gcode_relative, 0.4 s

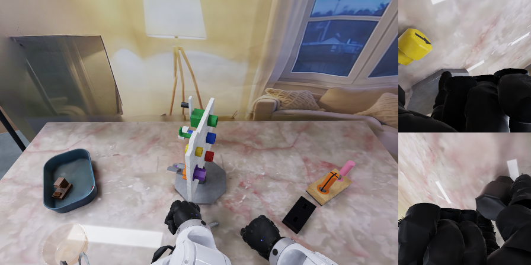R 321 -185 29, 0 0 -100, -95 -32 0, 33, tips -17 -127 181, -16 -175 184, -18 -134 104, -4 -136 98, 14 -135 95. L 344 24 78, 7 -17 -98, 92 39 0, 56, tips -9 116 200, -3 189 189, 1 131 108, 14 131 99, 30 132 94. Camera 91 -13 720, 71 0 -71, 1 -100 0

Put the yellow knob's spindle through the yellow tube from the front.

T1 G91 G1 X0.0 Y0.0 Z0.0 A0.0 B0.0 C0.0 S0.0
T2 G91 G1 X1.1 Y-2.0 Z-8.7 A-0.4 B-0.1 C-0.5 S58.3
